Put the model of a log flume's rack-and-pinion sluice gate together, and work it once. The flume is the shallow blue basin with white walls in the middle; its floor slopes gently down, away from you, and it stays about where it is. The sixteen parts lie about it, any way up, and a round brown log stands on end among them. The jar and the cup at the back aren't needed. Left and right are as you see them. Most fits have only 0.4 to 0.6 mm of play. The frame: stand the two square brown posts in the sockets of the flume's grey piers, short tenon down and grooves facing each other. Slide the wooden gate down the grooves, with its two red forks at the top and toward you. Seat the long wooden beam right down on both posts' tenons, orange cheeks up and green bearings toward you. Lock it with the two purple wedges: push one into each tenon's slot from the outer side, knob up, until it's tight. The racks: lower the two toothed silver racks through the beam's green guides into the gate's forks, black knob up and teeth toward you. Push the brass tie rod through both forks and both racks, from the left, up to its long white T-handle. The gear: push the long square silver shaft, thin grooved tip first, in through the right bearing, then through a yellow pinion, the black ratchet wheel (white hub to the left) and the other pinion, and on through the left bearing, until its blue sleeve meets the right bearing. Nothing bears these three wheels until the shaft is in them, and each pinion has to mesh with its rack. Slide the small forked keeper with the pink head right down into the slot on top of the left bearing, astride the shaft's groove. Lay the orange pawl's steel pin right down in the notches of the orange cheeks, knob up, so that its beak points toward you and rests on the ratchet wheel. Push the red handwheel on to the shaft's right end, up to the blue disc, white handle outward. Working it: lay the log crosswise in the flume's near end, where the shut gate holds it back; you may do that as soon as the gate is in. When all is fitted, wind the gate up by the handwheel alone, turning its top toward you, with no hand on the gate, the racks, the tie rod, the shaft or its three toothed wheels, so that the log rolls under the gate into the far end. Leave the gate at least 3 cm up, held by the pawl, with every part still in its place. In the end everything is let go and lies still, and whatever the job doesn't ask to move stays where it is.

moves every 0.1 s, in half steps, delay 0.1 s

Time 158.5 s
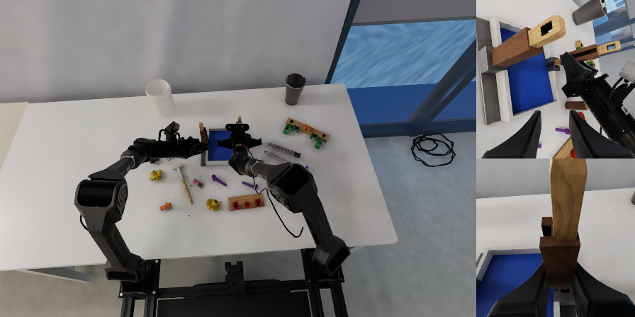C561 R495728406498549587600501502022 L463715381574557535564424487031

R503516495
R505516493
R505516493
R505516493
R506514495
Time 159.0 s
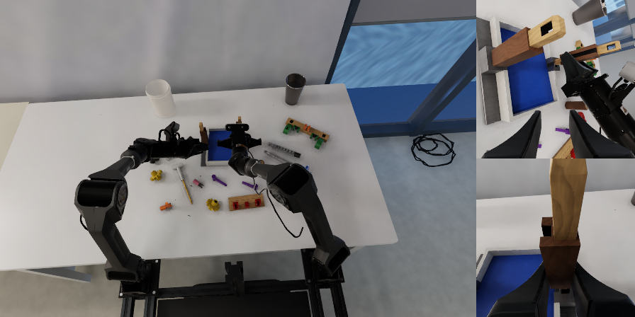C561 R495728406498549587600500502022 L463715381574557535564424487031

R504514496
R504514496
R503512495
R503512495
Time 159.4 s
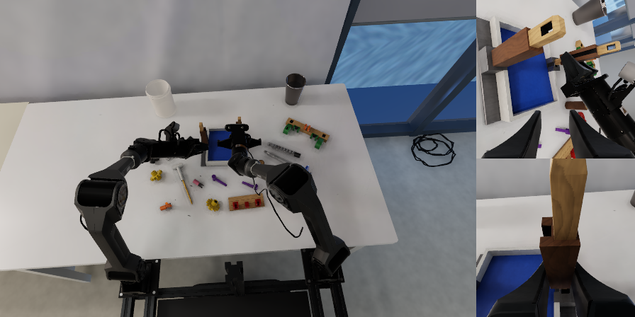C561 R495728406499548588600500501022 L463715381574557535564424487031

R502512496
R503512497
R503510497
R502510496
R502510496
R502510496
R502510496
R500508497
R500508497
R500508497
R500508497
R500506497
R500504500
hold
hold
R499504499
R499504499
R499504499
R499504499
R499504499
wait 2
R500490500
R499478501501500501490
R499478499500500500490
R502478496499500501490
R502480496497500500490
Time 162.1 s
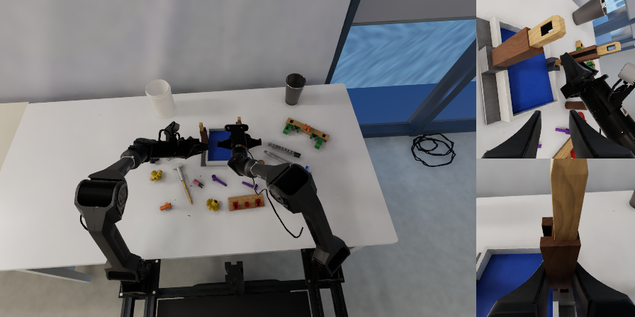C561 R495728406499549587600498502022 L463715381574557535564424487031

R497478500
R497482500
R500484500
R501484501
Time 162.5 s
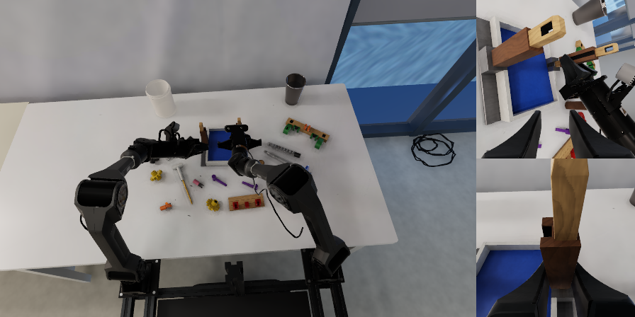C561 R495729405499551586600497502022 L463715381574557535564424487031

R500484500
R499484501
R499484501
R500482500
R500484500
R500484500
R499484501
R499484501
R499486501
R500486500
R500486500
R500488500
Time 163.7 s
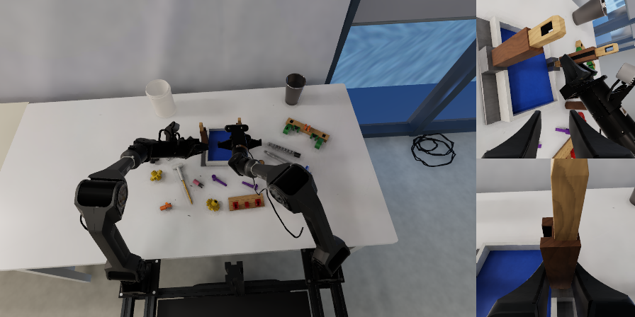C561 R495729405499551586600498502022 L463715381574557535564424487031

R501488501
R501486501
R501486501
R501488501
R501488501
R501488501
R499486501
R497482503501500501490
R497468503
R497454503
R500456506
R500458508505498503490
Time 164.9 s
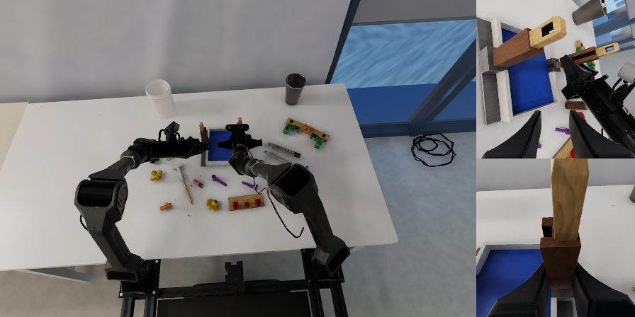C561 R496729405499553585600498502022 L463715381574557535564424487031

R499464511508498503490
R499470511508500503490
R498476510510500502490
R498478510508500500490
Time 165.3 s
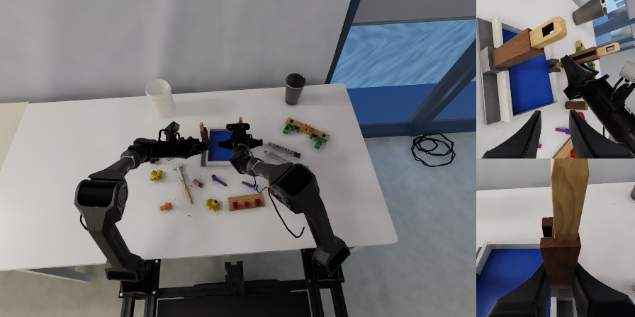C561 R496729405498554584600499502022 L463715381574557535564424487031

R498480510508500500490
R498480510508500500490
R498480510508500500490
R498480510507500499490
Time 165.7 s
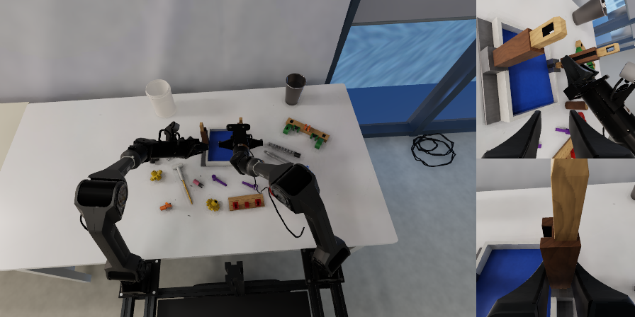C561 R496729405498553585600500502022 L463715381574557535564424487031

R498480510507500499490
R497480511507500499490
R497480511507500499490
R498480510507500499490
R498482510507500499490
R498482510507500499490
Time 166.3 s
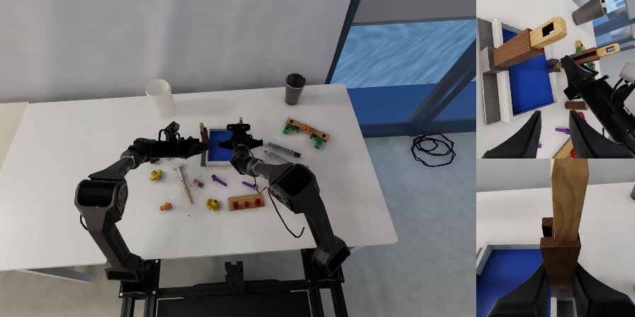C561 R496729405498553585600500502022 L463715381574557535564424487031

R498482510
R498482507
R497484505
R497486505
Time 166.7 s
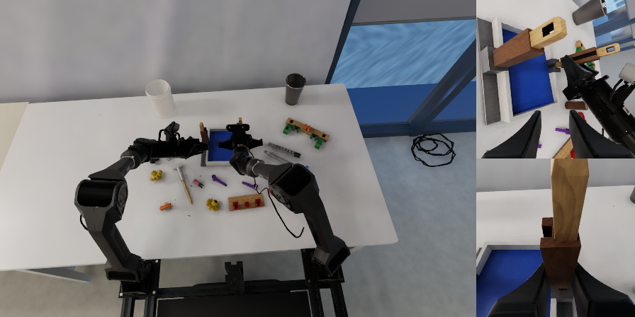C561 R496728405498552585600498503022 L463715381574557535564424487031

R497488505
R497490505
R498490504
R498490504
R498492504
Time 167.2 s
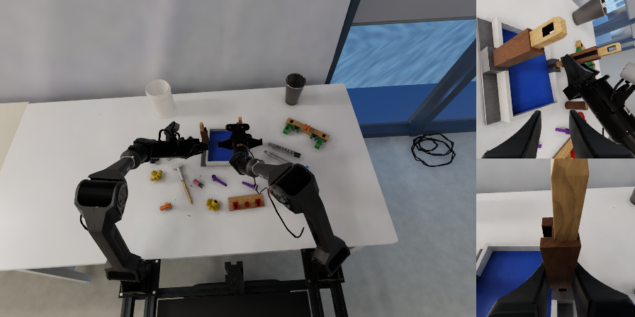C561 R496727405498551586600499503022 L463715381574557535564424487031

hold
R503504497
R503504497
R503504497
R503504497
R503504497
R503504497
R503504497
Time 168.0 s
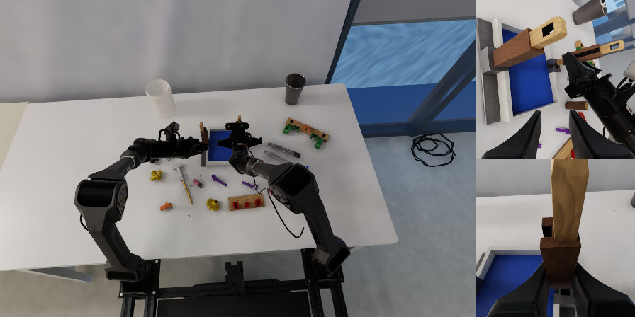C561 R495727406498550586600499503022 L463715381574557535564424487031

hold
hold
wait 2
R500502500
R501508501
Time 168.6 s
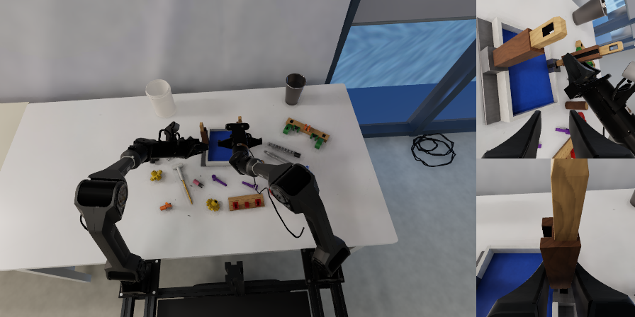C561 R496727406498551586600499503022 L463715381574557535564424487031

R501510499
R500514500
R500518500
R500520500
